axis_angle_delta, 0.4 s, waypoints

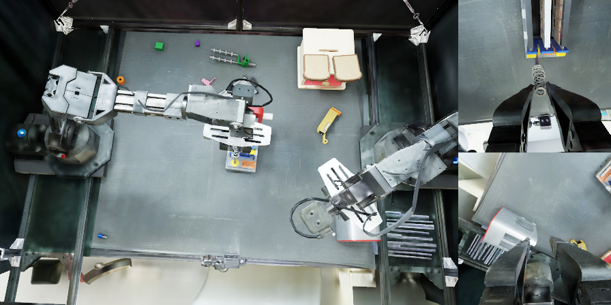R -173 -224 258, -5 7 -100, 82 57 0, 24. L -38 -1 186, 0 0 -100, -9 -100 0, 14. Camera -277 1 1035, 26 2 -97, 4 -100 -1

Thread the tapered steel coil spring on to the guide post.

right position: 0.0 0.0 0.0; gripper: 2.4
left position: -0.1 0.1 0.2; rotation: -0.97 -0.11 -0.21 0.9; gripper: 0.0
